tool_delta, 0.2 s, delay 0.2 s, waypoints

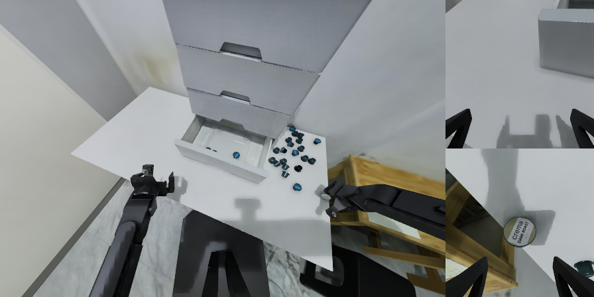R 529 590 113, 26 93 25, -67 -2 74, 65. L -252 513 178, -9 54 84, 99 15 1, 99. Base. Camera 655, 2 86 51, 100 -3 0

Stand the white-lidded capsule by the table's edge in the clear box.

R505497506500500500501 L500500500500500500500 B500500500
